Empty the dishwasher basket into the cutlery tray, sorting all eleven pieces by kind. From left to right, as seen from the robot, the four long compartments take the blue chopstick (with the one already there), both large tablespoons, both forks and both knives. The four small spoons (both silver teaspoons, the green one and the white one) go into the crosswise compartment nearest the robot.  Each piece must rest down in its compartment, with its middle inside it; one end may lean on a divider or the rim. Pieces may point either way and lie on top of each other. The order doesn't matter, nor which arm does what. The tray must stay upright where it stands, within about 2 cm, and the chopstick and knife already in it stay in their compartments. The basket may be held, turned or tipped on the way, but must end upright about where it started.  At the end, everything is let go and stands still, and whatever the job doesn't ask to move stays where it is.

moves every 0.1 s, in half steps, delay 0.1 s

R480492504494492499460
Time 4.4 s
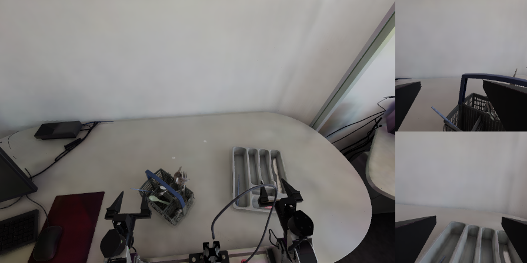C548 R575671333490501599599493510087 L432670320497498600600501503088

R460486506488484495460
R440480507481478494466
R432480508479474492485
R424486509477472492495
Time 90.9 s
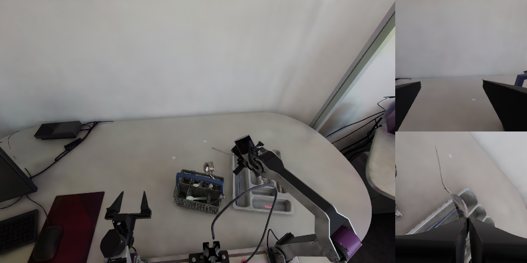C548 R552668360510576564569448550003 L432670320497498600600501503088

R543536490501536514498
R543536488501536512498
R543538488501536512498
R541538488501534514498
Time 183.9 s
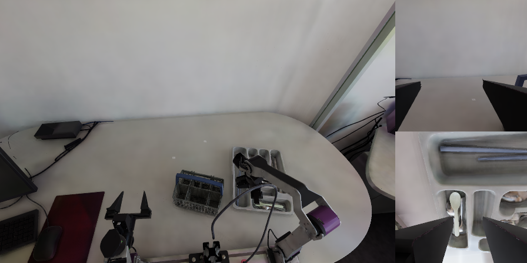C548 R565701332529596502512494599040 L432670320497498600600501503088

R436480506523498534500
R439476493523500534500
R442466485521502534500
R442460485517502537500
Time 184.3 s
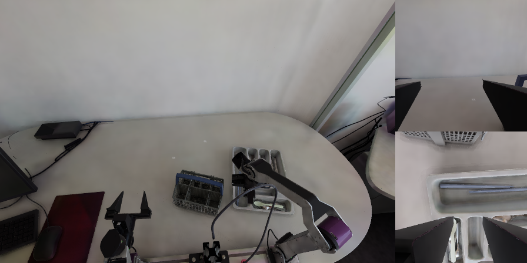C548 R554698333510598515515484598040 L432670320497498600600501503088

R446452497513500537500
R447448509509498537500
R450444521509498535500
R452440530509500535500
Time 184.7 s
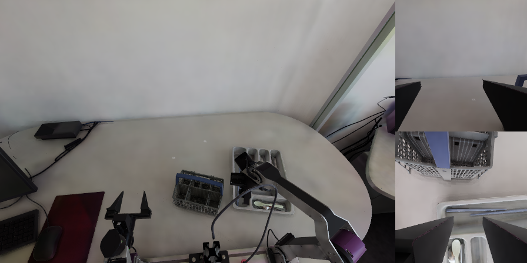C548 R544690332486597521518482597040 L432670320497498600600501503088

R454442530513502535500
R454444528515502537500
R455454518517500537500
R459460514517502537500
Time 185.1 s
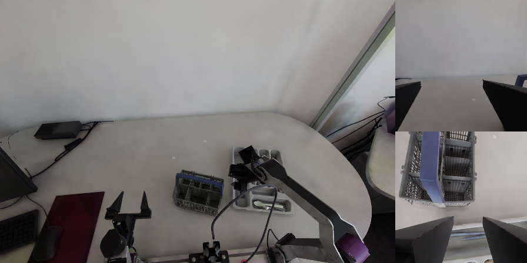C548 R534680338464589529523479595040 L432670320497498600600501503088

R461468508511502537500
R463472507505500538500
R465472509503498538500
R467472511501496538500
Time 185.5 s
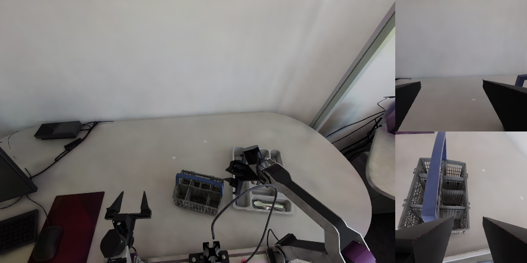C548 R526674340443574535529479593040 L432670320497498600600501503088

R462472503497494538500
R457472496493492537500
R454480482490492527500
R460488475492492519500
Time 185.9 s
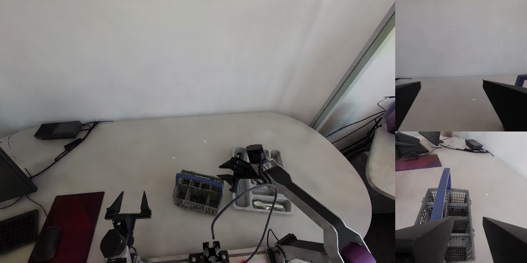C548 R518668340424558531530489595040 L432670320497498600600501503088

R461492471493492513500
R476496482495494507500
R480498484496494504500
R482500481496496504500
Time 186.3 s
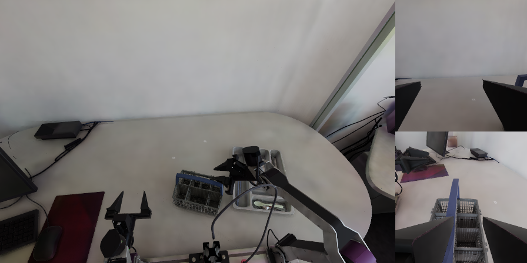C548 R512666337419553526527495596040 L432670320497498600600501503088

R480502480496496504500
R484502483496496504500
R487500485496496502500
R487500485496498502500
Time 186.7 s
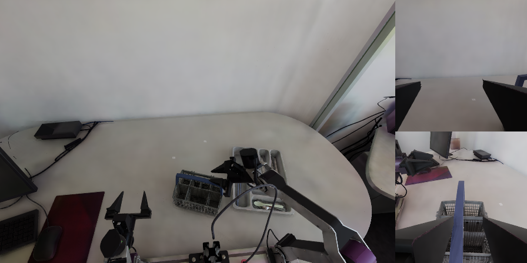C548 R510667334418552523526497597040 L432670320497498600600501503088

R487500485496498502500
R487500487498496502500
R493498491
R495498494
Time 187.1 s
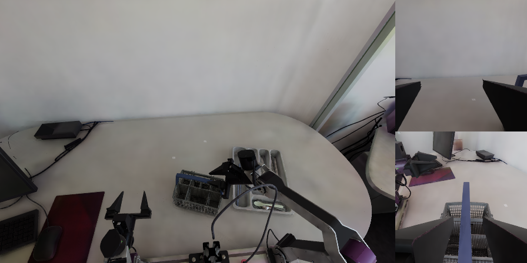C548 R508667332417551521524499597040 L432670320497498600600501503088

R498498496
R498498496
R498498496
R498498496
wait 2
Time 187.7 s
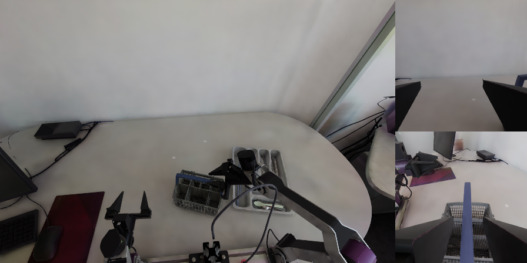C548 R507667332417551521524499597040 L432670320497498600600501503088

hold
R480510504
R466520507
R466524507
R472526506
R477522508
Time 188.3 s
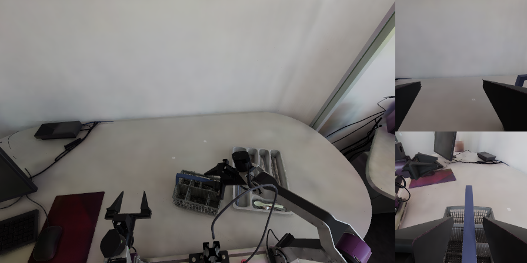C548 R502669332416550521523499597040 L432670320497498600600501503088

R478518506
R482516506
R488510505
R488510505
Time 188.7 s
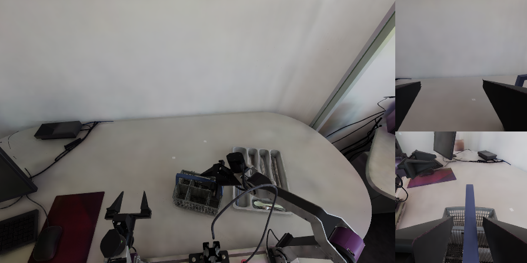C548 R499672333416550520523499597040 L432670320497498600600501503088

R486510505
R486510505
R487510507
R491506507498502500460
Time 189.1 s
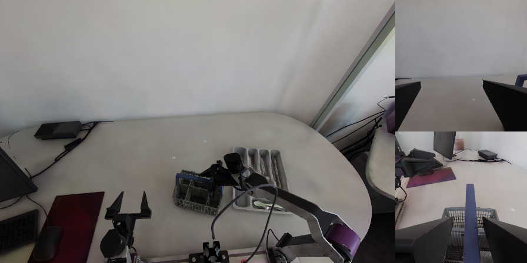C548 R496673333416550520523499597040 L432670320497498600600501503088

R494504505498502500460
R498502502500500500474
R498504500500500500485
R498502502500500500485
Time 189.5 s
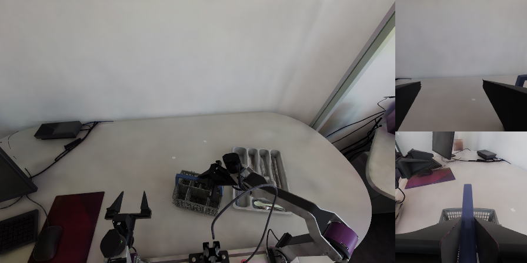C548 R496673334416550521524500597015 L432670320497498600600501503088

R498500502500500500485
R490496501500502500490
R480490500500504500490
R465490495500508500490
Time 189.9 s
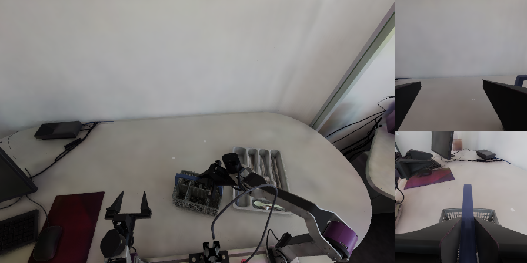C548 R495673334417551522525500597016 L432670320497498600600501503088

R455490496502512500490
R441492493502514502490
R433492494502516502490
R425492493502518502490
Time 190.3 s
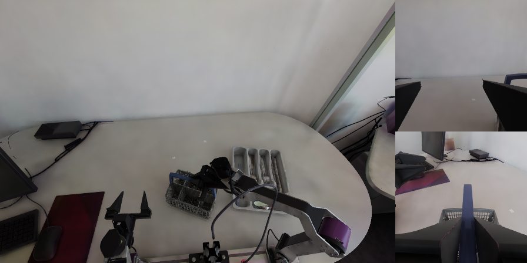C548 R485673333420551531536500593016 L432670320497498600600501503088

R423492493500518502490
R421494491500518502490
R425494493502518502490
R447492495502510502490
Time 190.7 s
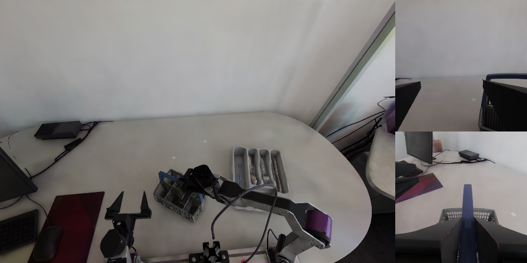C548 R473673332425552541548500588016 L432670320497498600600501503088

R457492496500508502490
R464494499500512502490
R464492497502510502490
R468494497500506502490
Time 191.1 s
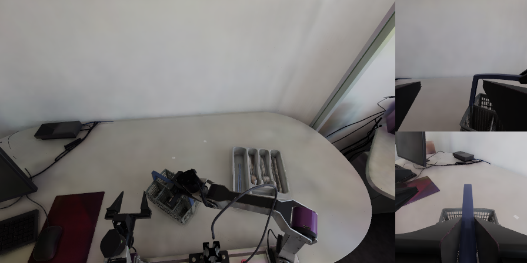C548 R464674331428551547554499584015 L432670320497498600600501503088

R474496500500506500490
R480496500500506500490
R482494500500506502490
R484498499
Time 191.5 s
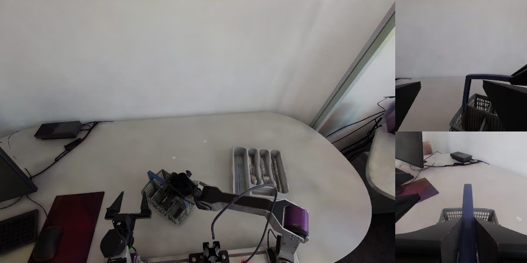C548 R460674331430551549557499582015 L432670320497498600600501503088

R486502501500504500490
R486504501
R492504499500504500490
R496504500
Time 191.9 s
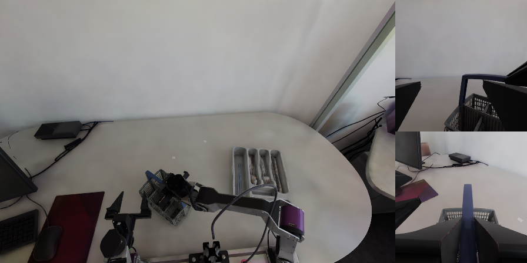C548 R458674331431551551559499581015 L432670320497498600600501503088

hold
hold
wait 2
R500502500500500500525
R500502500500500500525
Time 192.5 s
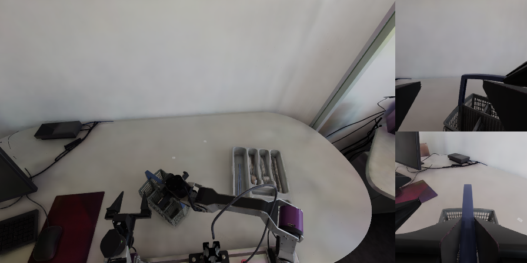C548 R457674331431550552560499580017 L432670320497498600600501503088

R500502500500500500521
hold
hold
hold
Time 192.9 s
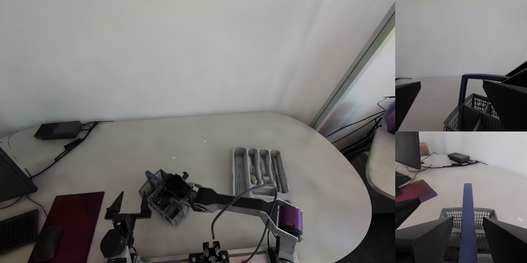C548 R457674331431550552560499580040 L432670320497498600600501503088

hold
R517486488
R532476477
R543462468
R547454466
R553440463
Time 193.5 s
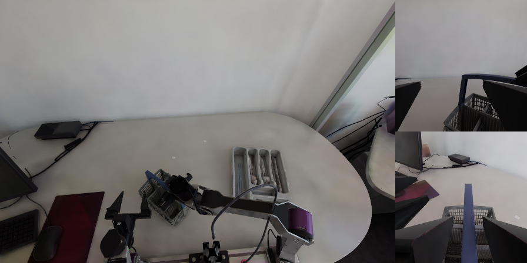C548 R462670327431550552560500580040 L432670320497498600600501503088

R555426461
R536444475
R515472491
R504496502
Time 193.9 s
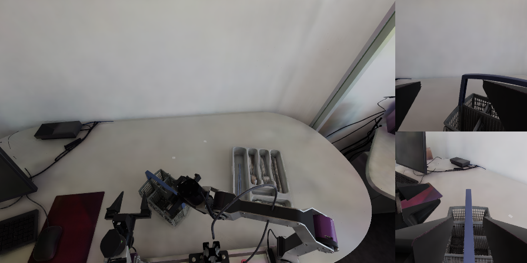C548 R469659321430549552559500580040 L432670320497498600600501503088

R504506502
R504506502
R504506502
R502504502
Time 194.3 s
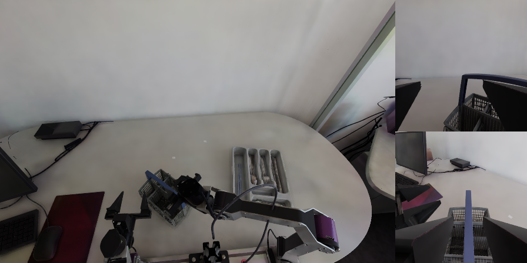C548 R470659321430550552559500580040 L432670320497498600600501503088

hold
hold
hold
hold
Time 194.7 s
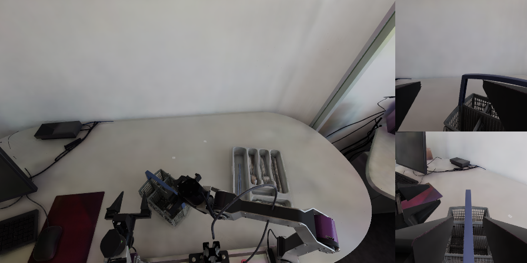C548 R470659321430550552559500580040 L432670320497498600600501503088

hold
hold
hold
hold
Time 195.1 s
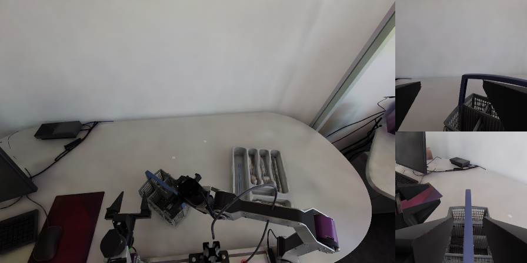C548 R470659321430550552560500580040 L432670320497498600600501503088

hold
hold
hold
hold
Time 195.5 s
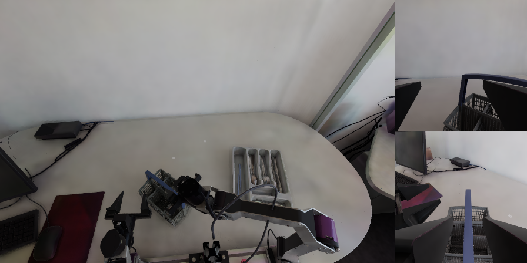C548 R470659321430550552560500580040 L432670320497498600600501503088

done
